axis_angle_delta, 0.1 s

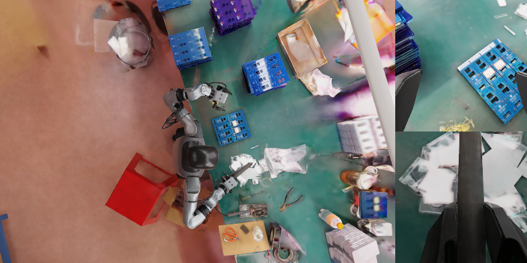R 219 -115 56, 57 53 -63, 67 -74 -1, 19. L 152 283 238, 75 -28 -59, -35 -94 1, 82. Camera 84 116 2019, -4 1 -100, 100 5 -4

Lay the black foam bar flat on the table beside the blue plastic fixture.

right position: 0.1 0.1 0.2; rotation: 0.20 -0.65 -0.73 0.9; gripper: 0.0
left position: 0.0 0.0 0.0
